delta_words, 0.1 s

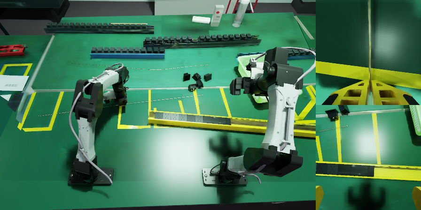R 370 592 463, 3 88 48, 100 -1 -4, 94. L -200 893 592, 0 100 -4, -17 4 98, 1. Camera 907, 1 84 55, 100 -1 0

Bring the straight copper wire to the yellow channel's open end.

R right 0 L left 74 up 23 near 5 tipaway 2 cw 1 close 1
